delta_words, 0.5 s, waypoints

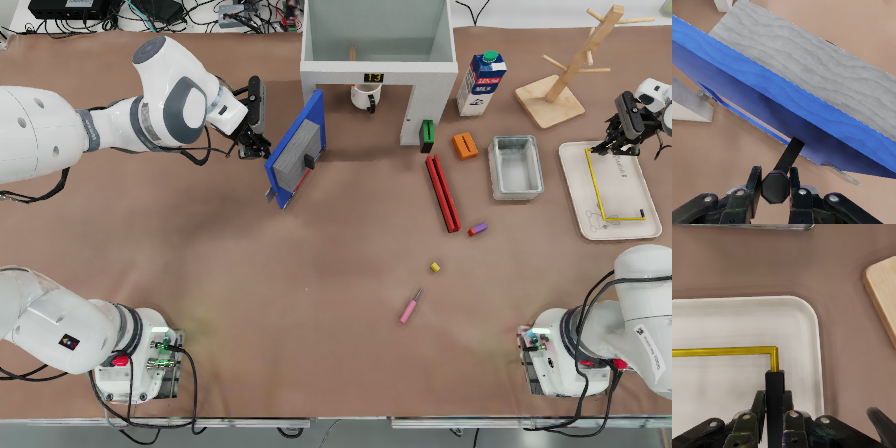R 758 992 604, -23 97 0, -5 -1 100, 16. L -180 833 508, 40 92 1, 6 -2 -100, 23. Camera 1043, -1 94 35, 100 1 0

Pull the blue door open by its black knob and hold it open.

R right 0 tipaway 0 close 16 L right 0 close 23
